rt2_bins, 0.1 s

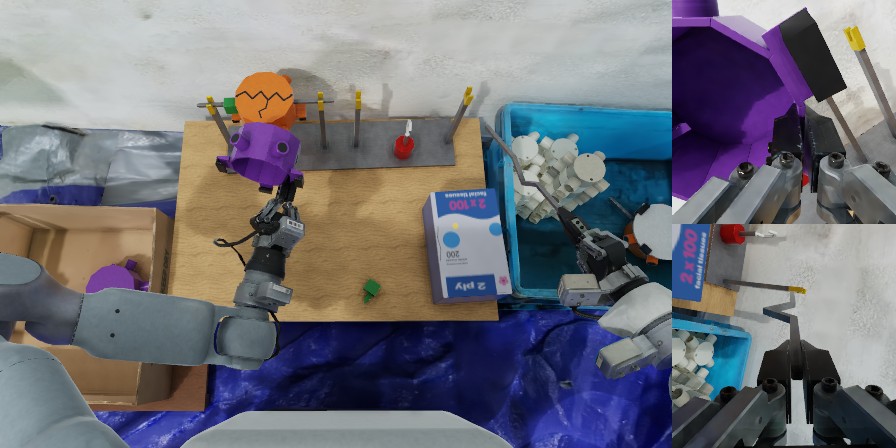R 360 -336 493, 86 28 -43, 38 21 90, 7. L 468 93 399, 98 -21 -2, -19 -83 -52, 4. Camera 143 1 1184, 28 1 -96, 0 -100 -2

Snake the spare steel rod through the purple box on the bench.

0 132 133 126 144 149 123 255 129 130 129 124 125 132 255
